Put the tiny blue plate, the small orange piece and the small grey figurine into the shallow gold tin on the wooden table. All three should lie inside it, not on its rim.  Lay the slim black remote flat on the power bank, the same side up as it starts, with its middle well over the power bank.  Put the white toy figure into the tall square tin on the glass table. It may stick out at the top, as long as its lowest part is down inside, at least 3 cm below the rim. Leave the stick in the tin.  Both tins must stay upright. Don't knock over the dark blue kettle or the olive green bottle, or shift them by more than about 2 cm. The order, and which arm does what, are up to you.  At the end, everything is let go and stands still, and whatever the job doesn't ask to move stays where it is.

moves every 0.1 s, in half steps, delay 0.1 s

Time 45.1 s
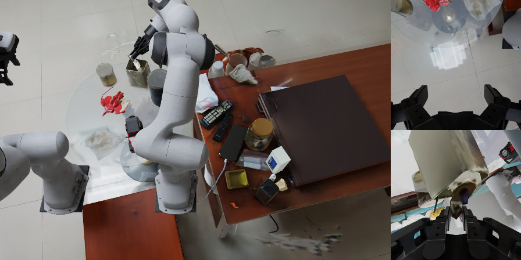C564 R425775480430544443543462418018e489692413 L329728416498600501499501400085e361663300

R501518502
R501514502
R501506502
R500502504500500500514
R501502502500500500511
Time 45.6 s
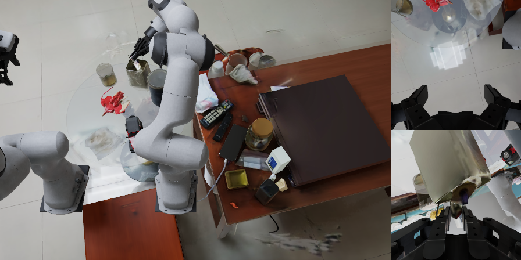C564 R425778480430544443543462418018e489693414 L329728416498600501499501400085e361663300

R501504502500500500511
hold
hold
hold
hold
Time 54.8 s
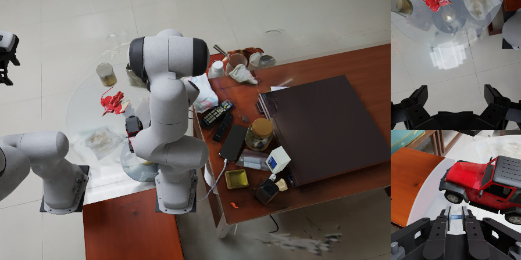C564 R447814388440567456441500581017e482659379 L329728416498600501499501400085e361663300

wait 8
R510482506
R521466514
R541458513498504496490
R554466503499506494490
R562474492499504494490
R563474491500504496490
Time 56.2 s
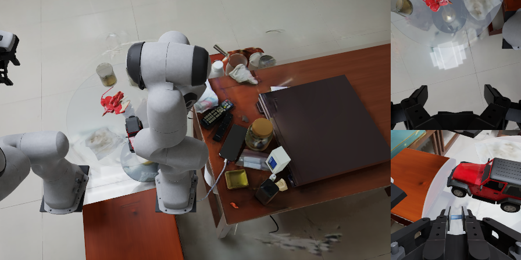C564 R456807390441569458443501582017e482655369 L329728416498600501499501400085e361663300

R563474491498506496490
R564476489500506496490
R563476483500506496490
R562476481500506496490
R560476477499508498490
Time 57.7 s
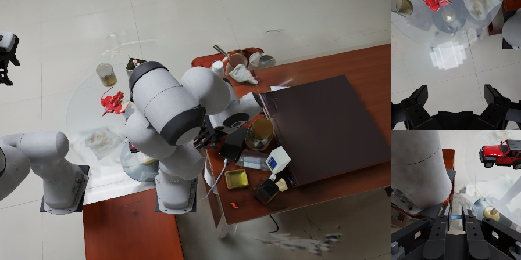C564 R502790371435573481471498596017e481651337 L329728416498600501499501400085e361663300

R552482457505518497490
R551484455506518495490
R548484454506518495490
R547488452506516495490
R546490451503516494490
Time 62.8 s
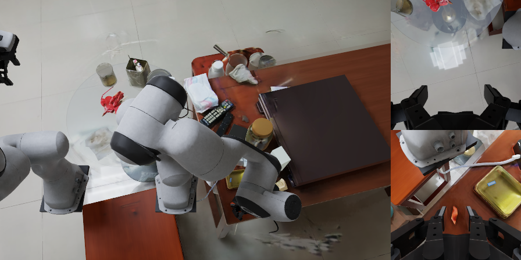C564 R538786310466590525557499582029e473652327 L329728416498600501499501400085e361663300

R498516496
R500514496497504499500
R502514495
R501512497499504498500
R499508498
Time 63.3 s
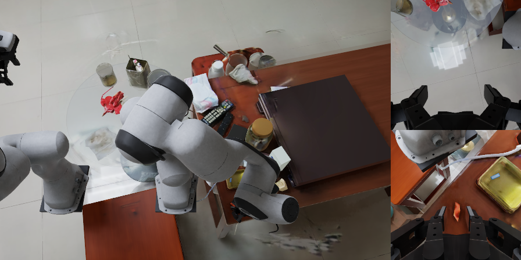C564 R538790309467591525560500580029e476652328 L329728416498600501499501400085e361663300

hold
hold
hold
R498506505
R497512506500498500500
R497516506
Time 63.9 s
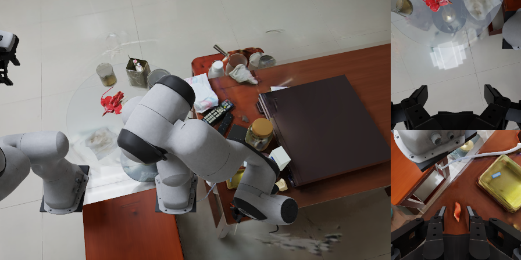C564 R538791309467591525561500580029e478652328 L329728416498600501499501400085e361663300

R497514504
R499512503
R496514502
R496516502
R498510501
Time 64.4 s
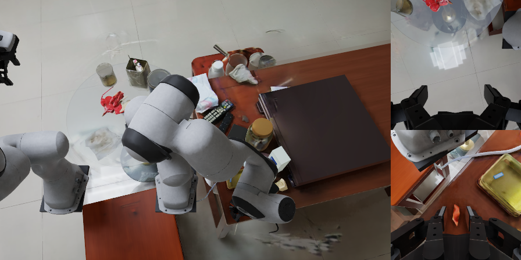C564 R537794310467591525560500580029e480652328 L329728416498600501499501400085e361663300

hold
R501500497500498500470
R499500498500498500470
R500500500498500501474
R500500500498500501484
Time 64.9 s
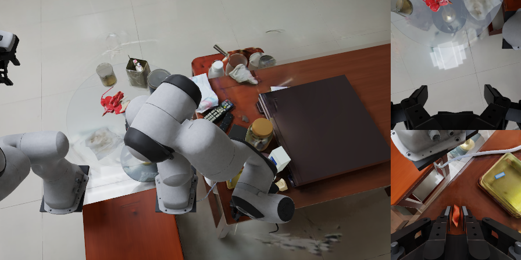C564 R537795310467591525560500580013e481652328 L329728416498600501499501400085e361663300

R500500500500500500491
R499500498500500500490
R499500498500500500490
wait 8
R507478496
R511456492
R514440493501486497490
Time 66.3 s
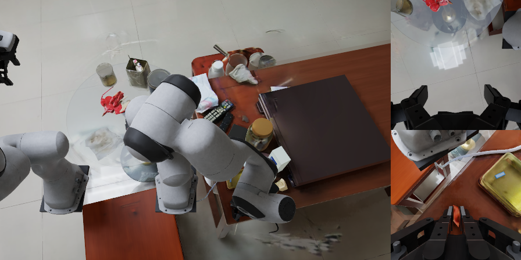C564 R538793310467591524559500580009e480652328 L329728416498600501499501400085e361663300

R509444495502470495490
R505454504500464496490
R504458507500464496490
R501464515501464497490
R499468519501464497490
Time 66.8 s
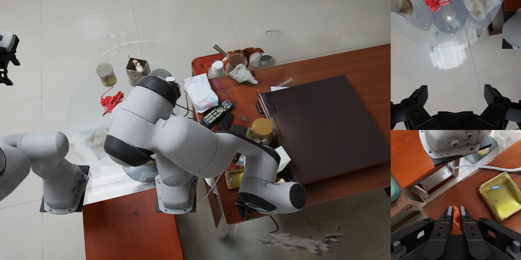C564 R540780309465592515535498594009e467653327 L329728416498600501499501400085e361663300

R497476524501462497490
R495480525503462496490
R492488527502464499490
R493492529502464499490
R495498530503464501490
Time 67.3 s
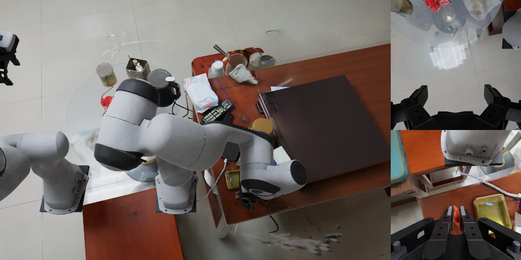C564 R539775315463593503500496600009e460655325 L329728416498600501499501400085e361663300

R493500529503464501490
R493502526501464502490
R495504530500464500490
R494506528503464501490
R494510528504462503490
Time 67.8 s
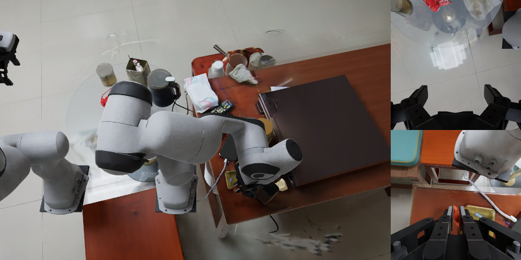C564 R538775322462592492467495594009e458655324 L329728416498600501499501400085e361663300

R496512527502464504490
R499514528501464502490
R500516525501464502490
R499518523502464504490
R500520525501464506490
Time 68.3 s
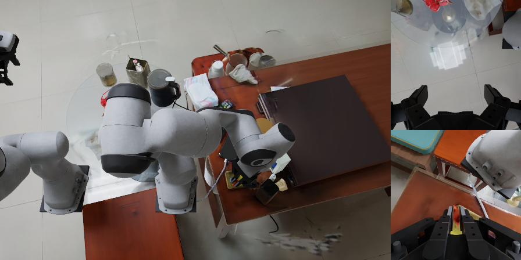C564 R537778328464591480437492577009e460655322 L329728416498600501499501400085e361663300

R502522526501464506490
R504524525500462504490
R506526524502464504490
R508526523502468504490
R508524520501472506490
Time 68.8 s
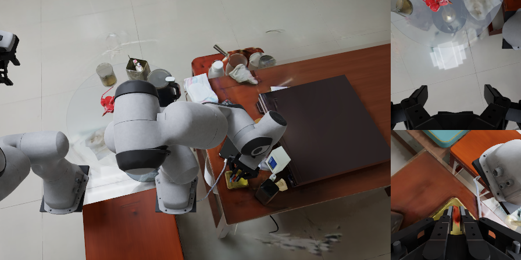C564 R538784334468590469415488552009e467654324 L329728416498600501499501400085e361663300

R507516512499484503490
R504514507500494500490
R503514501
R499518503501498502490
R501520502
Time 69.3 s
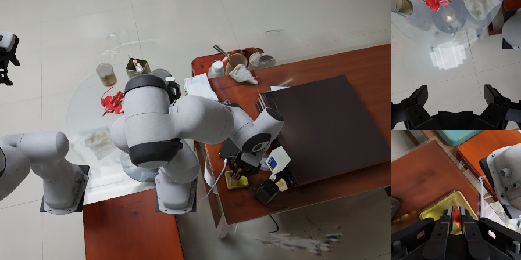C564 R538788336470589466411486542009e473652327 L329728416498600501499501400085e361663300

R502516504
R501516502
R499514503
R499510503502500499514
R501504502501500497508
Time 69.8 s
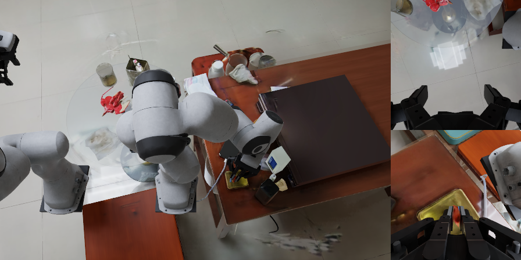C564 R538792336469589465410485542009e477652329 L329728416498600501499501400085e361663300

R501500502501500497508
hold
hold
hold
hold
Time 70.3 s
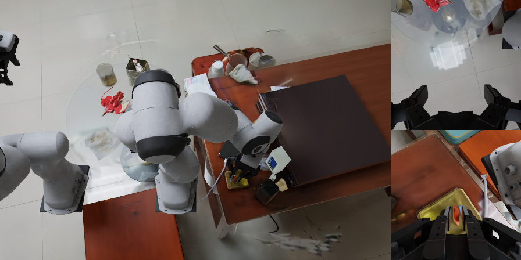C564 R539792336470589466410486542017e477652329 L329728416498600501499501400085e361663300

hold
hold
hold
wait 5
R499486503500498500522
R499470503500498500522
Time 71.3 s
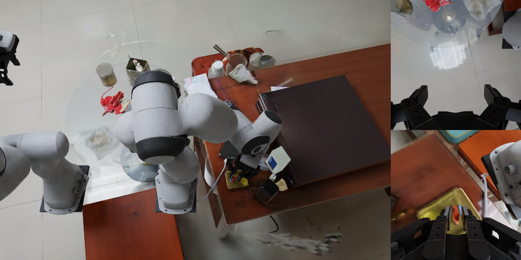C564 R539792336470589466410486542019e476652329 L329728416498600501499501400085e361663300

R495466521499498498519
R491474539501496497510
R488484558499498494500
R485484562500502491500
R488484563502504490500
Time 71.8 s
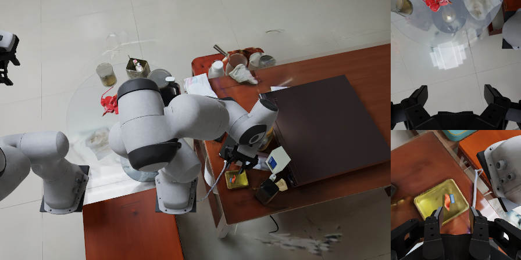C564 R537786345475590465409490540040e470653325 L329728416498600501499501400085e361663300

R486486564503506492500
R487490566503506492500
R488492567503508492500
R487496566503510492500
R486500564503510494500
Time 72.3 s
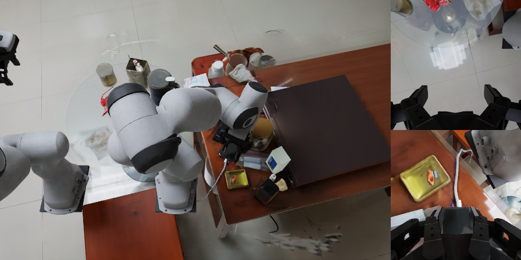C564 R534783361481593469411497545040e468653323 L329728416498600501499501400085e361663300

R487504566503508496500
R487506566503508496500
R485508567503508496500
R485510562503506496500
R490506537
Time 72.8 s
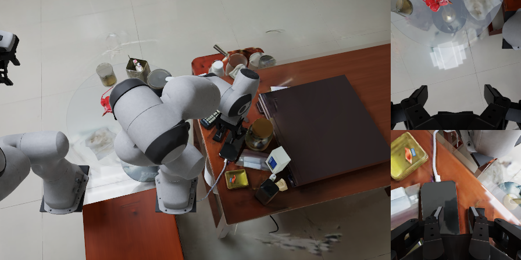C564 R531784378484595473414500551040e472652327 L329728416498600501499501400085e361663300

R494506532
R492506531500498500500
R488510538
R491510530500496500500
R497506520501496502500
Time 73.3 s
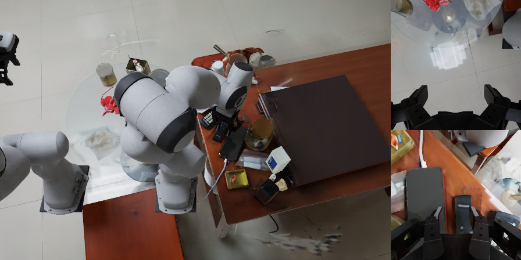C564 R528786386485595473414501550040e476651332 L329728416498600501499501400085e361663300

R498506517501494502500
R494506519
R496506518498496501500
R497506515498494501500
R497506515
